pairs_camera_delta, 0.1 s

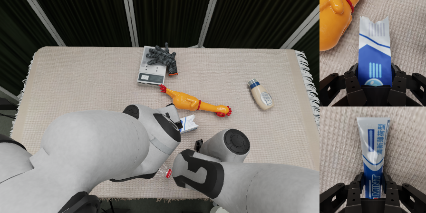R 158 216 796, -11 39 91, 28 89 -35, 33. L 58 91 838, 44 20 88, 31 88 -35, 52. Camera 844, 1 -37 -93

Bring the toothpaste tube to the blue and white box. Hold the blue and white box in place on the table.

R: position x=+2 y=+1 z=+1 rotation rx=-0.5 ry=+0.0 rz=+0.0 grip=-1 | L: position x=-1 y=-3 z=-7 rotation rx=-0.1 ry=+0.0 rz=+0.1 grip=-40
